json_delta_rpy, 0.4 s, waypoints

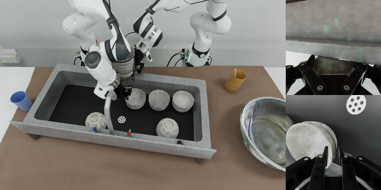R 491 -124 90, -12 29 -95, 11 -95 -30, 24. L 348 -127 135, 87 -48 -10, 48 88 -1, 86. Camera 1046 -44 895, -58 2 -81, 1 100 2

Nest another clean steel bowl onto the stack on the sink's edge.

{"right": {"position": {"x": -3.0, "y": -0.3, "z": 24.9}, "rotation": {"roll": 0.2, "pitch": 0.1, "yaw": 0.5}, "grip": 0.00}, "left": {"position": {"x": -0.7, "y": 0.9, "z": -0.8}, "rotation": {"roll": 0.1, "pitch": 0.0, "yaw": 0.2}, "grip": 0.93}}
